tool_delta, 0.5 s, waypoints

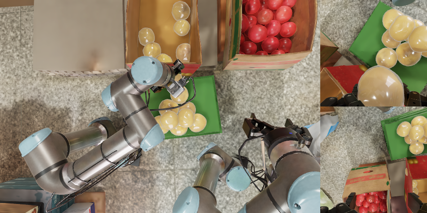R 235 691 12, 8 89 45, -99 1 16, 87. L -36 934 173, 18 98 11, -72 21 -66, 68. Camera 1205, -9 99 7, 100 9 0

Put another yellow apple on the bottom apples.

R500500500500500500501 L572565618474501557460
